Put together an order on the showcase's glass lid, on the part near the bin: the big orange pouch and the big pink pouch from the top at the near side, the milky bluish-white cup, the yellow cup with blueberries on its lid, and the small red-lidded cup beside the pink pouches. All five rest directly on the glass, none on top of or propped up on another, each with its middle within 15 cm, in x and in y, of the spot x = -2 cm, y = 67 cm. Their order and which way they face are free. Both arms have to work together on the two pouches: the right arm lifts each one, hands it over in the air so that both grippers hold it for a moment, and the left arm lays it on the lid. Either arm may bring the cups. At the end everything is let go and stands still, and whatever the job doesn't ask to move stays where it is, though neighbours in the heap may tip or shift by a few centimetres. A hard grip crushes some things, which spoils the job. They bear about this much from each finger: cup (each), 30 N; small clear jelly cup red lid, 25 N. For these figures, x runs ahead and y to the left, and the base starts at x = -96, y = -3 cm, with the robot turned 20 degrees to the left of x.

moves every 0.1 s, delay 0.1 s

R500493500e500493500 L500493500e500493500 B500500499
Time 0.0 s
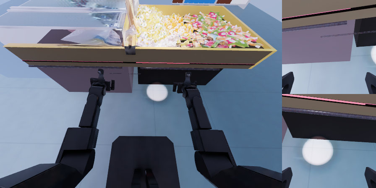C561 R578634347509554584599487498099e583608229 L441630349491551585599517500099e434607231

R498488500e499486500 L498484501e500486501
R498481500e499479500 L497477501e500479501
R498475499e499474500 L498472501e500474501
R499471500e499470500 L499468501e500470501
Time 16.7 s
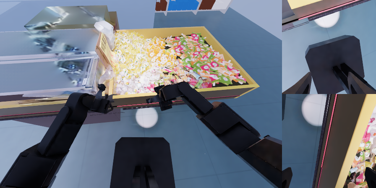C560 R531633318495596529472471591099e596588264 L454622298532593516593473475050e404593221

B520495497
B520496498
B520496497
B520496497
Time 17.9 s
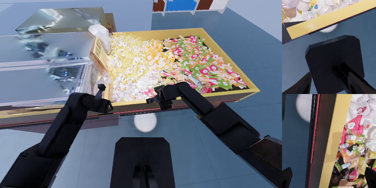C559 R532633320495596529471471591099e597589266 L455622299532593516593473476050e405593222

B519496497
B520495497
B520495497
B520495497
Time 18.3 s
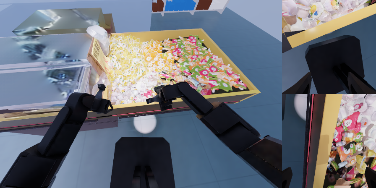C560 R529636320495596529472471592099e594592266 L451625301532593516593473475050e401596224

B520495497
B520495497
B520496497
B520496497
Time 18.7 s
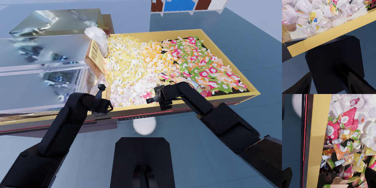C560 R535635321495596529473471592099e599591267 L457624302532593516593473474050e406595226

B520496497
B520495497
B520495497
B520495498
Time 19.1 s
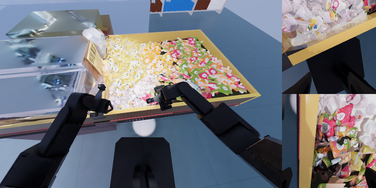C560 R534633318495596529471471591099e598589264 L456622298532593516593473476050e406593221

B520495497
B520496497
B520496497
B520496497
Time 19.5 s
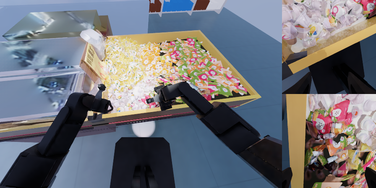C560 R531635318495596529471471591099e596591265 L454624298532593516593473476050e404595221

B520495498
B520495497
B520495497
B520495497
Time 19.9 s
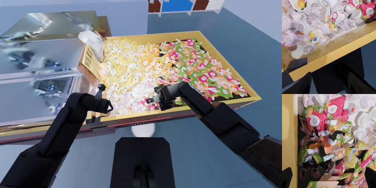C560 R536632316495596529472471592099e601588262 L459621297532593516593473475050e408592220

B520496497
B520496497
B520496497
B520495497
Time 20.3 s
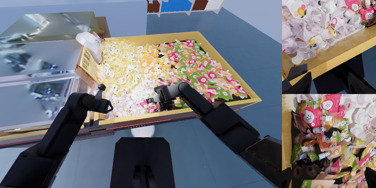C559 R531634320495596529471471591099e596589266 L454623300532593516593473476050e404594223

B520495498
B520495498
B520495497
B520495497
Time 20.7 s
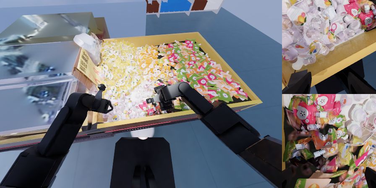C560 R531634320495596529471471591099e597590267 L454623300532593516593473476050e404594223

B520496497
B520496497
B520496497
B520495497
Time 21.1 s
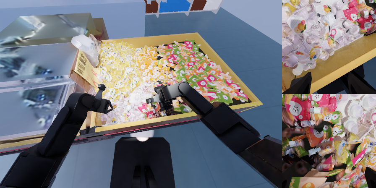C560 R535637316495596529472471591099e600593262 L458626296532593516593473475050e408597219

B515496498
B510497499
B505499500
hold
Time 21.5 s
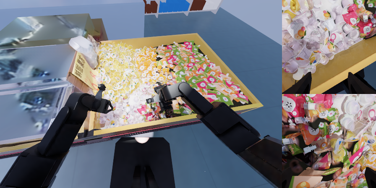C560 R531637316495596529472471592099e596593262 L454626297532593516593473475050e403597220

hold
hold
R500504501499499498500 L500504499499497501500
R502508503497499496500 L499508498499494503500
R502517505494498492500 L500518494499489506500e499499498
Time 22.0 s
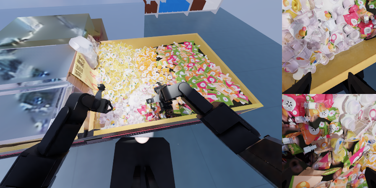C560 R533639316497596527471473592099e594593263 L451627298528594518595476479050e403597220

R500524507492497490500 L505526487497484506500e503501496
R500532508489497488500 L505533480495483509500
R505537509488496485500e475487535 L502535482496479510500
R505536508488497485500e474484536 L511540480495477508500
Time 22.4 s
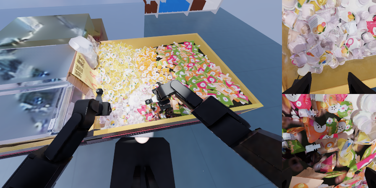C560 R533650319511598514463491592099e588591272 L448637295507597523599491509050e407599218

R507533507490497485500 L511543479494476508500e538518493
R503530502491498490500 L509540482494478508500e533515498
R501528497491499494500 L505536486495482509500
R502525497493500496500 L510535489493489503500
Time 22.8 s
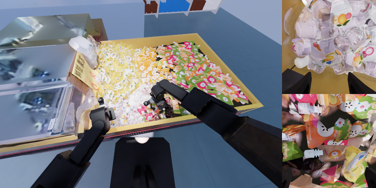C560 R535664320524597500460509591099e578587282 L448652289485597517590506542050e420606216

R501522497494501497500 L510534491491495500500
R499516497495500498500e484491514 L503526495493498501500
R499511499497500498500e487491512 L505518499495499499500
R501503502 L506508503
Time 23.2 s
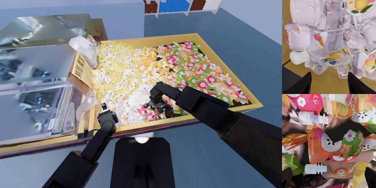C560 R535670318526597494460516590099e574585285 L448661286483598509589511544050e424608216

L506503504
R496500500 L507501503
R496500500 L507500503
R496500500 L507500503
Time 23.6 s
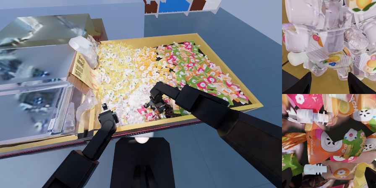C560 R535670318526596494460516590099e573584286 L448662286483598508589512544050e424608216

R497499501 L507500503
L505500502
L502500501
L501500501
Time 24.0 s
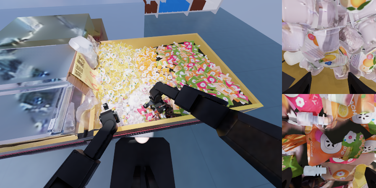C560 R535670318526596494460516590099e573584287 L450662286485598508589510544050e425608217

hold
hold
hold
hold
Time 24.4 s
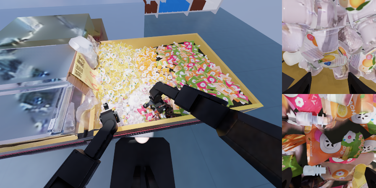C560 R535670319526596494460516590099e572584287 L450662286485598508589510544050e426608218

R501505501500499499500 L500503499497500500500
R501510502 L500507499494499499500
R502511501 L499512501490499499500
R503511501499499498500 L498515501487499499500
R504511500 L497515501491499499500
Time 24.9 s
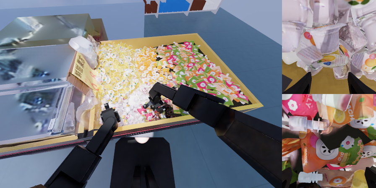C560 R534675319526596494459517590099e569583288 L450666286487599495589514543050e426609221

R503509501 L497515500496500500500
R503509500 L499516496e497498507
R503509500 L499516498e497498507
R502508500 L494513501
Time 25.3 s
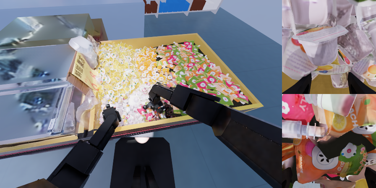C560 R535679319527596494459517590099e565583290 L451673287489599492589514544050e427609225

R502507500 L494512498
R503504500 L493507497
R503501500 L496504497
R502500501 L497501499
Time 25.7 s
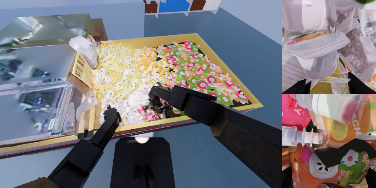C560 R535681319527596493459518590099e563583290 L450675286487599491589515543050e427609226

L498501499
L498500499
L498500499
hold
hold
hold
hold
L498500500
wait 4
R501499500500500500495 L499499500500500500495
R501499500500500500495 L499499500500500500495
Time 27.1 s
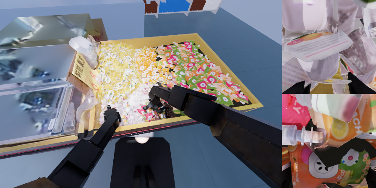C560 R535681319528596493459518589097e562583290 L450676286487599491589515543048e427609226

R500499500500500500491 L500499500500500500491
R501499499500500500491 L500499500500500500491
R500500499500500501491 L500499500500500500491
R500500499500500501491 L500499500500500500491
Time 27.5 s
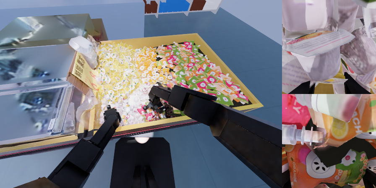C560 R535681319527596493459518590089e562583290 L450676286487599491589516543037e427609226

R501500499500500500491 L501499500500500500491
R501500499500500500491 L500499500500500500495
R500500499500501500495 L500499501500500500495
R500500499500500500495 L500499501500500500495
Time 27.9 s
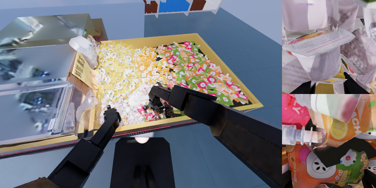C560 R535681319528596494459518590087e562583290 L450676286487599491589516543037e427609226

R500499500500500500495 L500499500500500500506
R500499500500500501505
R500500499
hold
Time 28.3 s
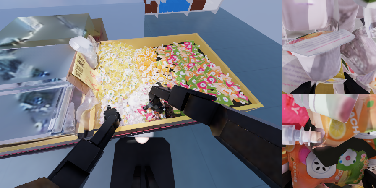C560 R534680319527596494459517590087e563583290 L450676286487599491589516543037e427609226

R502499500
R502499500
hold
hold
